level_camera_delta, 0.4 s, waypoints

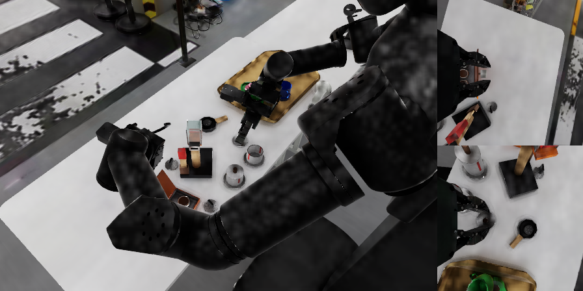R 83 888 738, -25 97 8, 34 0 94, 36. L -233 807 486, -23 97 11, 45 0 89, 38. Camera 918, 0 79 62, 100 0 0

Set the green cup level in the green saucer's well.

R516474535500530500515 L500500500500500500501
